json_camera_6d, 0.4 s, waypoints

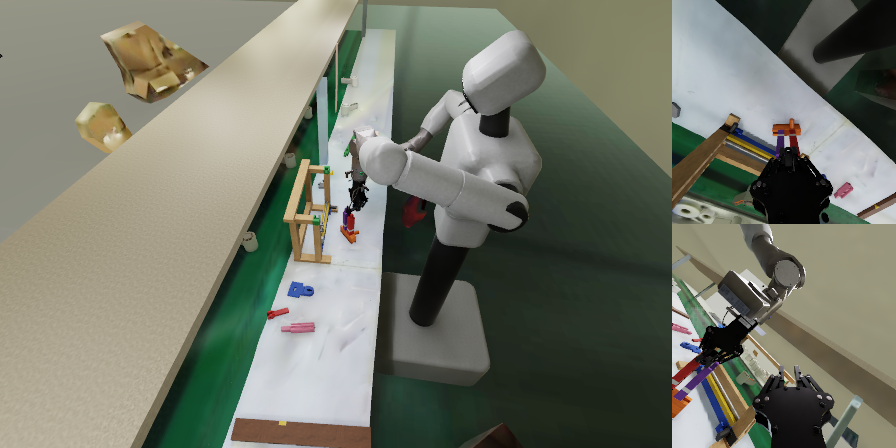R 93 -246 1167, -75 8 -65, -13 -99 3, 19. L 77 -63 1136, -2 71 70, 52 61 -60, 13. Camera 906, 0 -70 -71
{"right": {"position": [0.093, -0.246, 1.167], "rotation": [0.643, -0.106, -0.758, -0.132, -0.991, 0.027], "gripper": 0.019}, "left": {"position": [0.077, -0.063, 1.136], "rotation": [0.855, -0.350, 0.382, 0.518, 0.611, -0.599], "gripper": 0.013}}

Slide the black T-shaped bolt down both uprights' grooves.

{"right": {"position": [0.093, -0.246, 1.167], "rotation": [0.645, -0.106, -0.757, -0.132, -0.991, 0.027], "gripper": 0.020}, "left": {"position": [0.077, -0.053, 1.145], "rotation": [0.855, -0.351, 0.382, 0.519, 0.609, -0.600], "gripper": 0.000}}
